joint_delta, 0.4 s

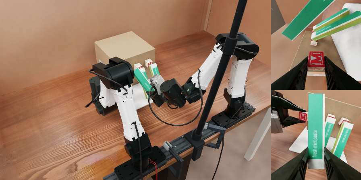R joints 68 96 34 29 54 17, 262 29 108, 93 14 -34, 21 -96 20, 34. L joints 2 115 36 70 69 91, 376 114 127, 40 -92 -5, -14 -1 -99, 32. Camera -428 527 844, 65 -39 -65, -52 -86 -1

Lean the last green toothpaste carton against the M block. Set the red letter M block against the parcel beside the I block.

R509564550544596588466 L457528539543455504468
